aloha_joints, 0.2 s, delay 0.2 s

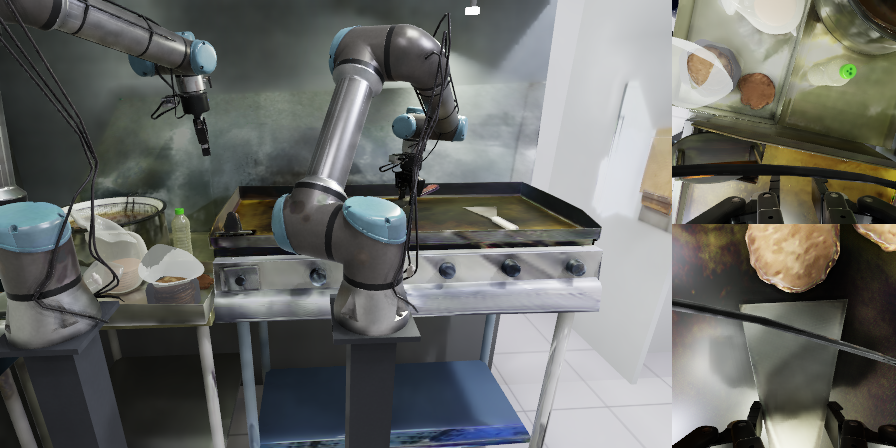R joints 60 -51 81 -117 -88 35, 668 -530 45, -3 6 -100, 91 41 0, 53. L joints 59 -84 98 -112 -91 46, 546 128 254, 11 -8 -99, 97 23 9, 29. Camera -678 -193 465, 94 -6 -35, -6 -100 0
[1.029, -1.465, 1.714, -1.954, -1.587, 0.801, 0.34, 1.042, -0.898, 1.417, -2.035, -1.539, 0.617, 0.61]

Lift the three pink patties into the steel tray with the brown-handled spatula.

[0.855, -1.168, 1.525, -2.126, -1.596, 0.524, 0.34, 1.042, -0.898, 1.417, -2.034, -1.539, 0.617, 0.15]
